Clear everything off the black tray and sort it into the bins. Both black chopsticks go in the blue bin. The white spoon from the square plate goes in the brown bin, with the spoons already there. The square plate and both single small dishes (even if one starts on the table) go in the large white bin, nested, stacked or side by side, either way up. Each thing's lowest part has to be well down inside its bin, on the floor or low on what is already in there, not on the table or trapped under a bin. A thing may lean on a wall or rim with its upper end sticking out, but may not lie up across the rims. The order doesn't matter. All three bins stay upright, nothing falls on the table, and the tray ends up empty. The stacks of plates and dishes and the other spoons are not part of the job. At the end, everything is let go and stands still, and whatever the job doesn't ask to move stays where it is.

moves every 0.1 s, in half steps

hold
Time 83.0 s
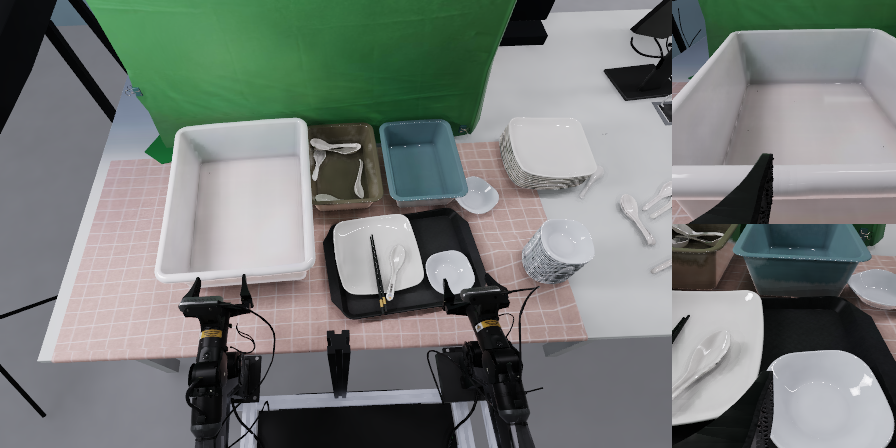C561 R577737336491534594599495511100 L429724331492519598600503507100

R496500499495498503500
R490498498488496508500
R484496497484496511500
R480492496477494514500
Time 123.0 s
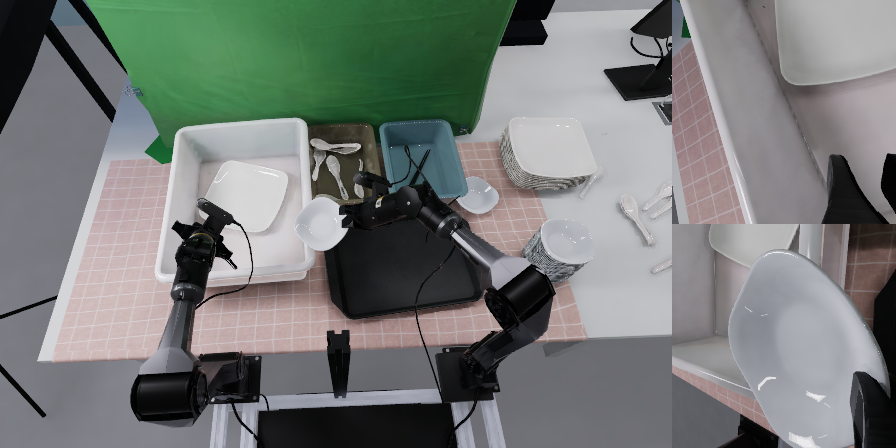C561 R502716363439577518579560512004 L416722359474576560580551469025

L502500492
L503500494
L503500494
L503500494
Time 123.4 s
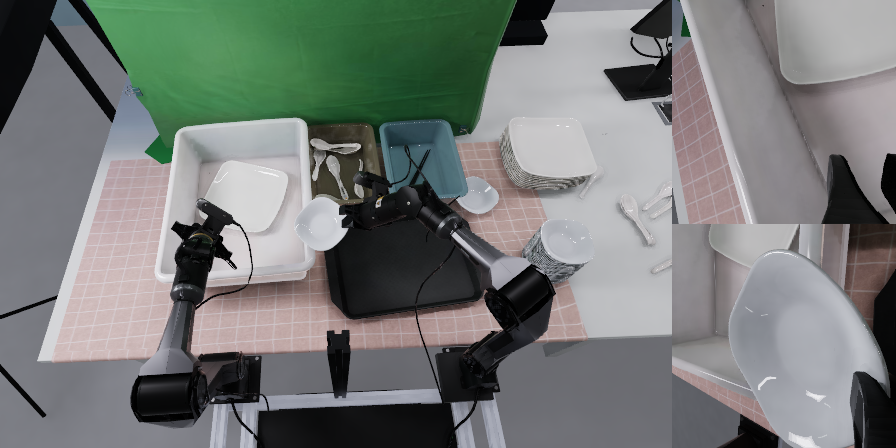C561 R502716363439577518579560512004 L416722359475576560580551469025

L503500496
hold
hold
hold
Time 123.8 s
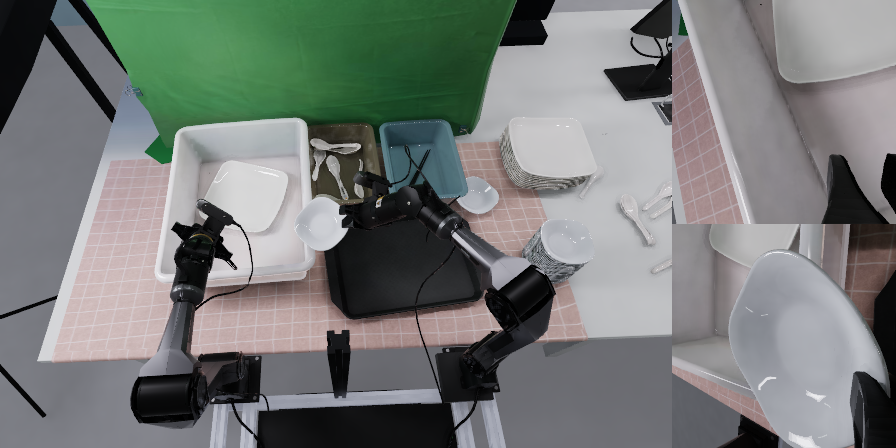C561 R502715363439577518579560512004 L416722359475577559580550469025

hold
R473498501500496502497 L485486485502498498500
R444496503499494504497 L469470470
R422502503498492502497 L460458455509492498500
R414512504496494501497 L459450451515486497500
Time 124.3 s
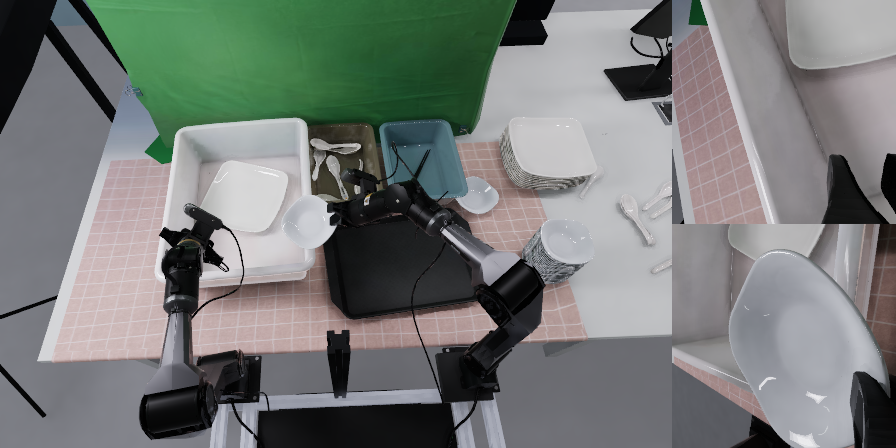C561 R492713363436575516577562516004 L411718353474575560582550473025

R416516504 L461446452520482494500
R417518506498498500497 L464452454520480494518
R415520508498498500497 L468458457518480493518
R415520508 L471460460517480495509
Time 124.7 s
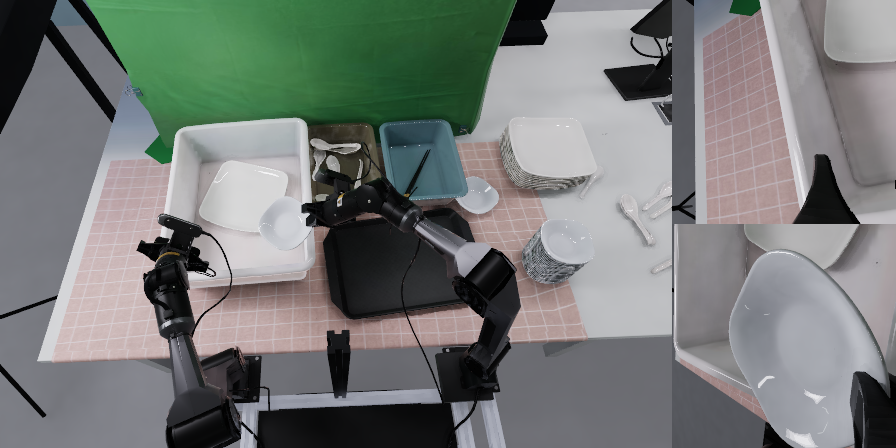C561 R478715364436575514577562517004 L404710345468569565586550489042

R415522506498500502497 L479470469515484497519
R418524504 L486476479511488498518
R416528504 L492486490507494497508
R415530506498504500497 L496494497
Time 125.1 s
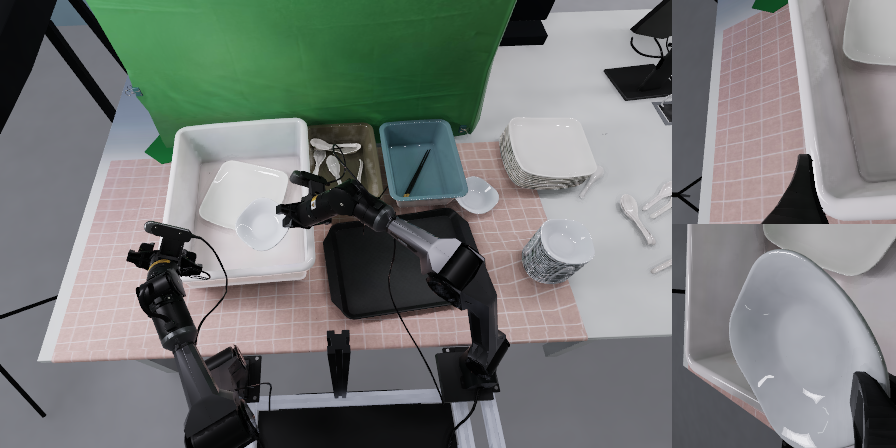C561 R463717364435574514576563517004 L402707341465566566588548498060

R418532504 L500496502
R424544503496506497497 L500496502
R428554502494506497497 L500496502
R433558501495508495497 L500496502
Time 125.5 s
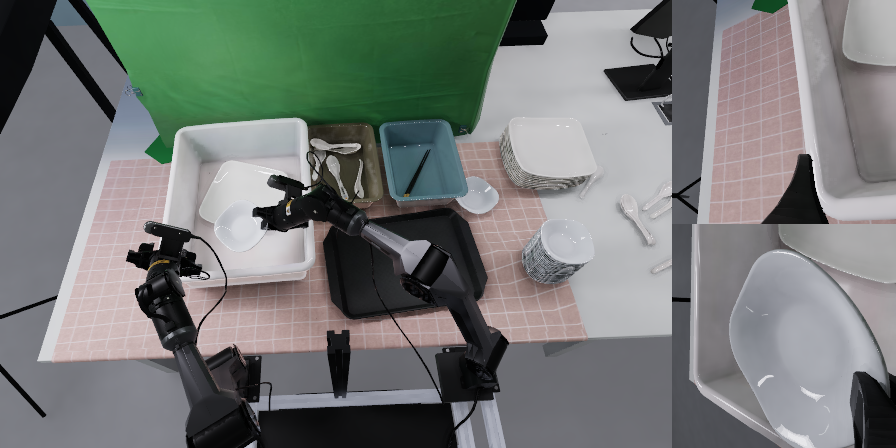C561 R450723365434574515576564514004 L402707341465566566588548498060

R442570503493506493497 L500496502
R453580503493506493497 L500496502
R461584503493506493497 L500496502
R467590502493506493497 L500496502
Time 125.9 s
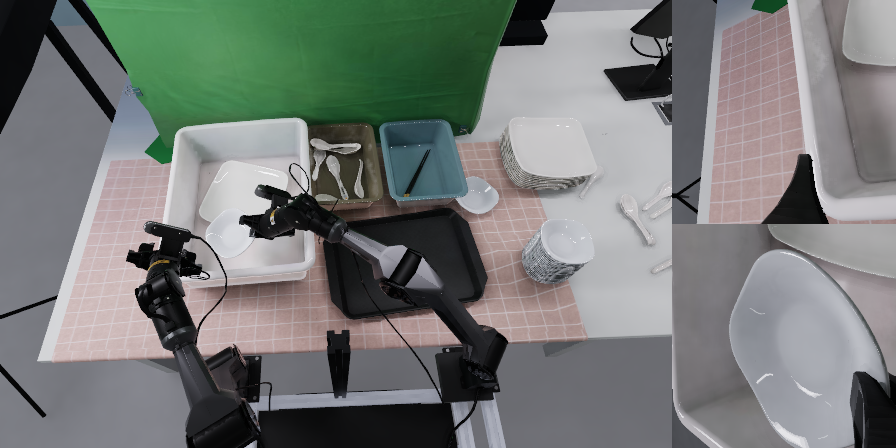C561 R441735365437576515578562509004 L402707341465566567588548498060

R470592498495504493497 L498496502
R474590497495502493497
R475588501497502495497
R477588504
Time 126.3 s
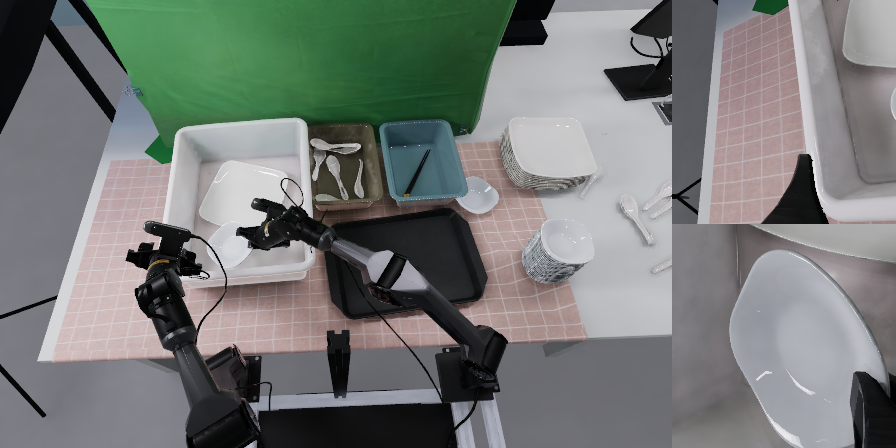C561 R438749364441579513580559506004 L402706341465566567588548498060

R481574504
R485558505
R489548504
R494532501
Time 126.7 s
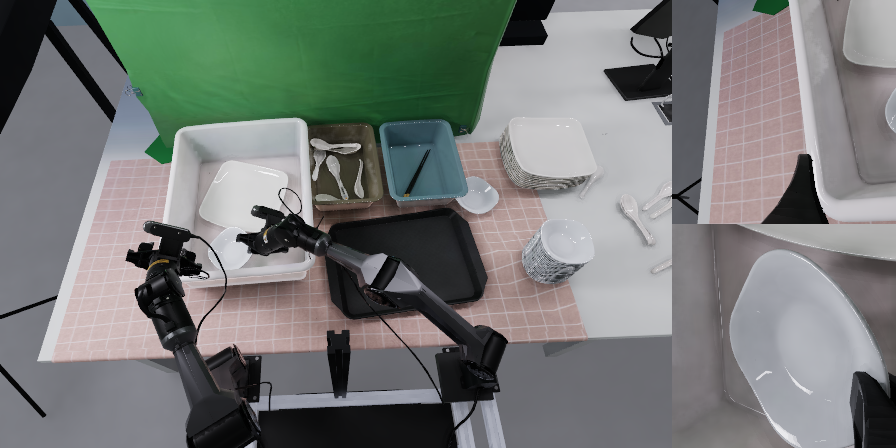C561 R436758365441579514580559505004 L402706341465566567588548498060

R496520501
R498514500500500498522
R500512500500500498522
R500512500500500498514
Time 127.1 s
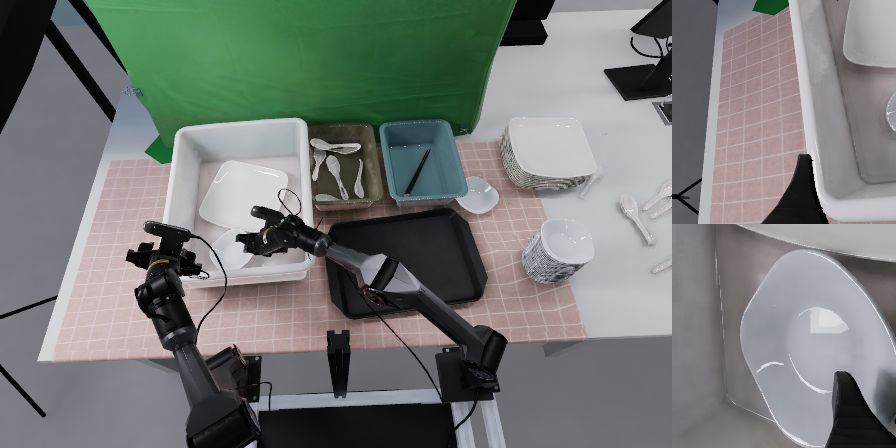C561 R435758365440579514580560505024 L402706341465566567588548498060

R502516498
R502514498
R502512498
R500510498
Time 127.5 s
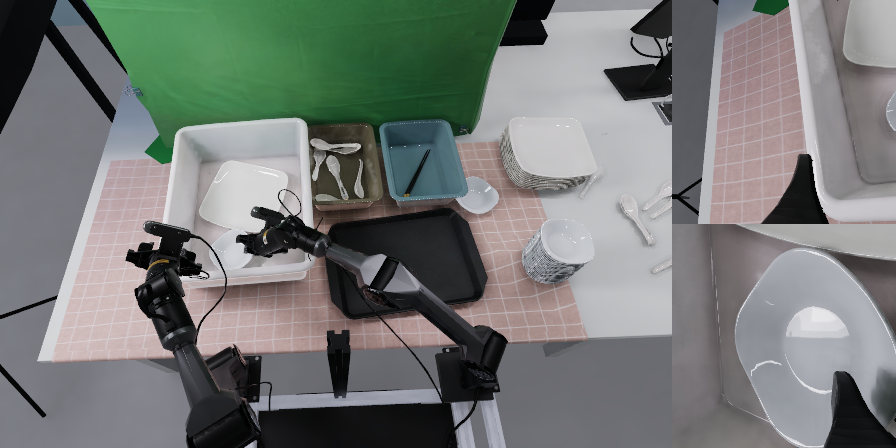C561 R435759365441579514580559506024 L402706341465566567588548498060

R500508500
R509484498
R519458496
R523428496
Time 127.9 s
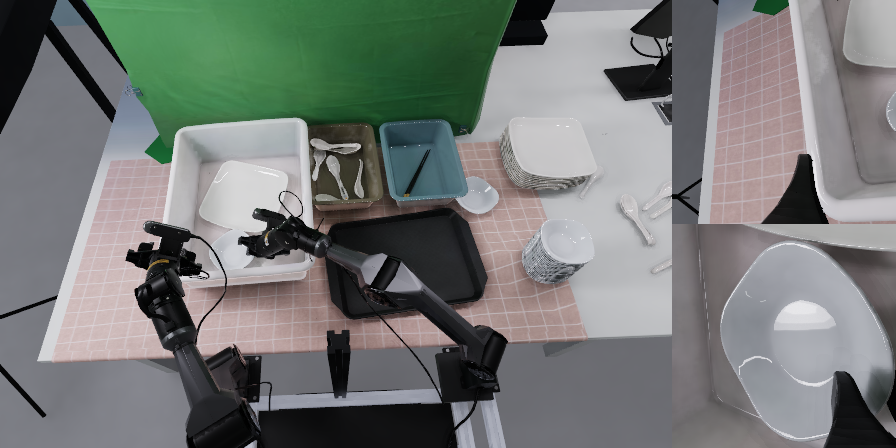C561 R437758364442581514582558505024 L402706341465566567588548498060

R523404498501504504500
R523404498500506502500
R531410498498510500500
R537416497496514497500
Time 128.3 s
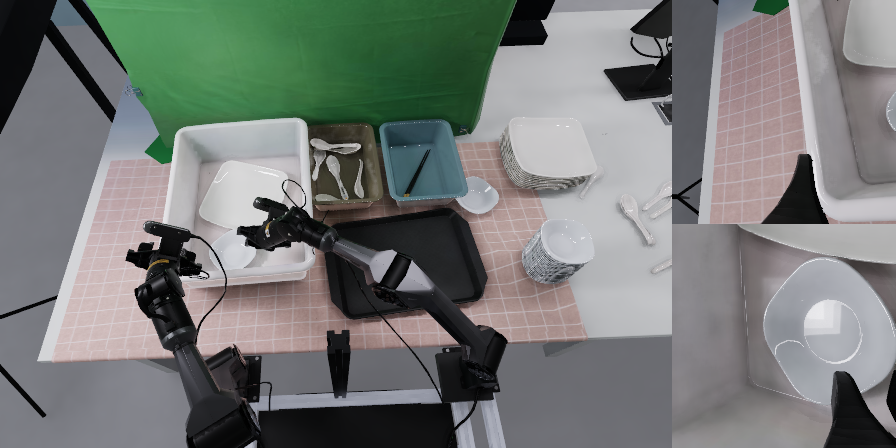C561 R440743364441579517580560502024 L402706341465566567588548498060

R539412497496516497500
R531436498496510497500
R540444502497510495500
R552440506497514495500
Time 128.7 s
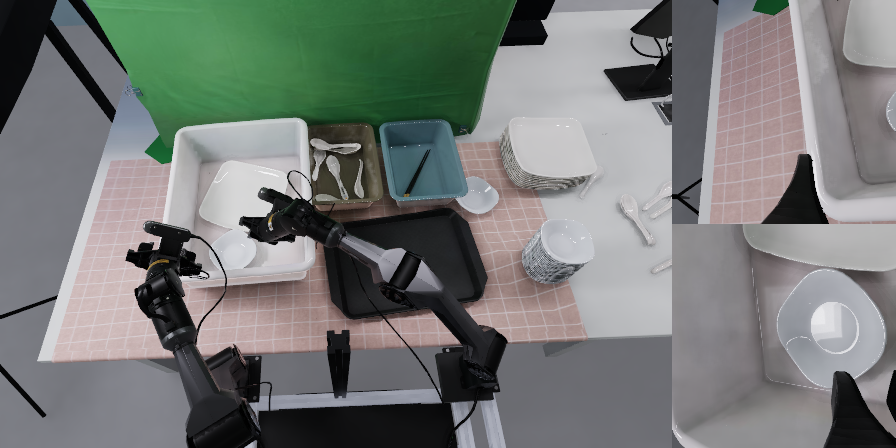C561 R444733364443579520581559496024 L402706341465566567588548498060

R551444508495514495500
R563450512495514495500
R577460521495516495500
R585464525495518495500
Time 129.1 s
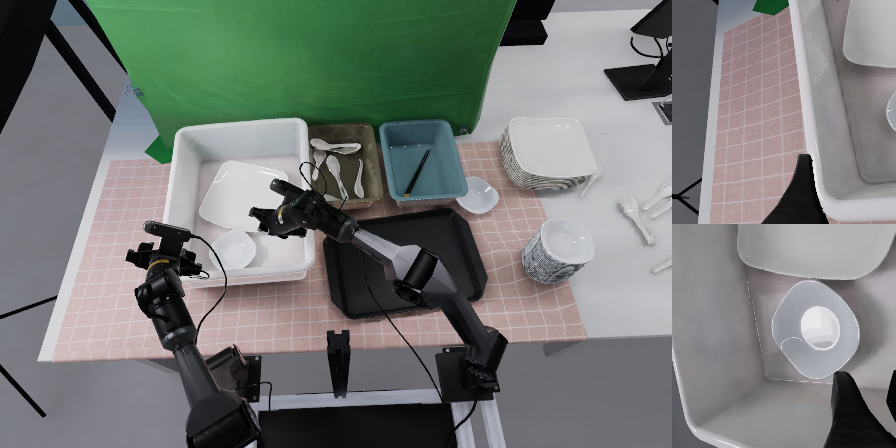C561 R453725365446581522581557489024 L402706341465566567588548498060

R588468529494518497500
R590472530494518497500
R586476529496516497500
R586482527496516499500
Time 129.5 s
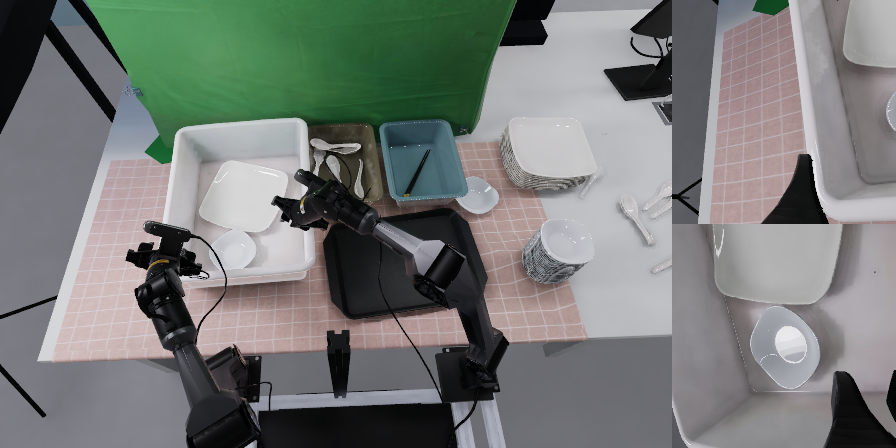C561 R468721369450583525582554480024 L402706341465566567588548498060

R587484525496516501500
R585488525496516501500
R585492525496516501500
R585494525496516499500
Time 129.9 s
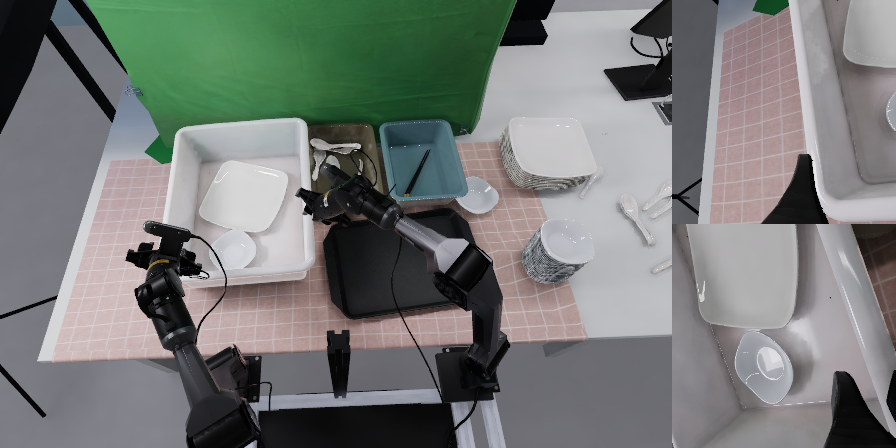C561 R482721373454584528580553471024 L402706341465566567588548498060

R583498522498514500500
R583500522498514502500
R585502523498514502500
R581502522498514502500
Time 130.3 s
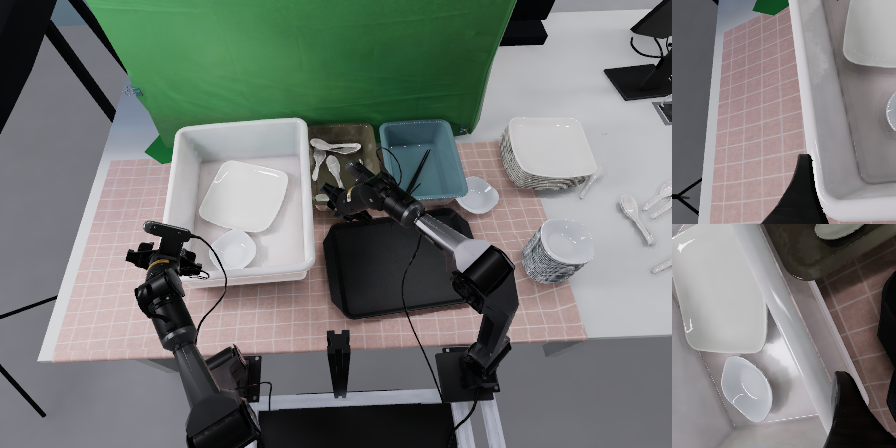C561 R496722377457585530578552464024 L402706341465566567588548498060

R576504519498514502500
R566502515498512502500
R555502513500510502500
R545500511500508500500
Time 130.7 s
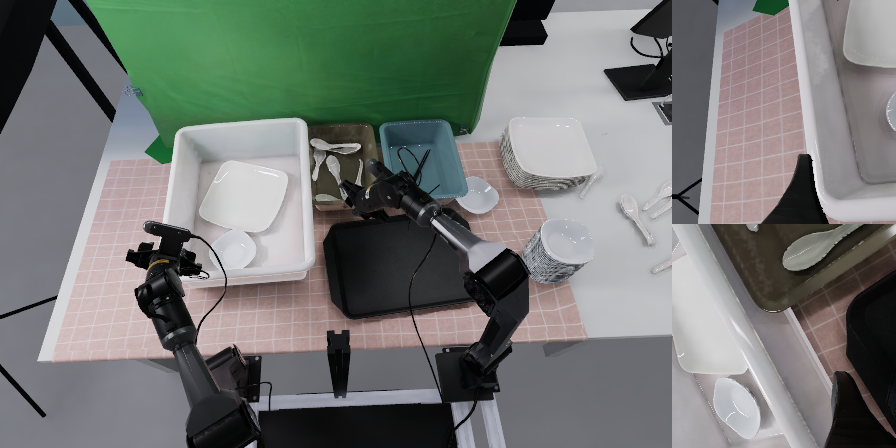C561 R506723379459586532575551458024 L402706341465566567588548498060

R537498509500506500500
R531498506
R527498505500504502500
R524496505
